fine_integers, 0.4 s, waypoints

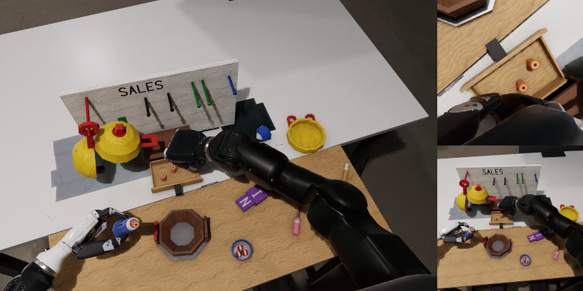R 564 61 50, -3 23 -97, 57 81 17, 20, tips -31 88 169, -32 132 176, -32 98 117, -52 101 114, -69 103 109. L 417 206 105, -9 -94 -32, 95 -18 24, 26, tips -7 88 173, -7 136 184, 6 98 122, 25 101 123, 44 103 122. Camera 141 72 862, 48 -13 -87, -25 -97 0
56390,6115,5002,-8947,-28898,-3176,1951,-3063,8767,16935,-3215,13210,17605,-3247,9835,11689,-5154,10094,11380,-6949,10288,10856,41664,20598,10517,16561,11524,-9358,2621,-701,8780,17288,-659,13575,18442,616,9807,12230,2550,10058,12333,4392,10314,12238

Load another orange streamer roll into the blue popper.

56516,6400,5074,-8925,-28912,-3165,1820,-3061,8810,16924,-3211,13157,17589,-3247,9835,11688,-5154,10094,11380,-6949,10288,10856,41644,20576,10520,16566,11520,-9374,0,-704,8703,17305,-659,13529,18429,616,9808,12229,2550,10058,12333,4392,10314,12238
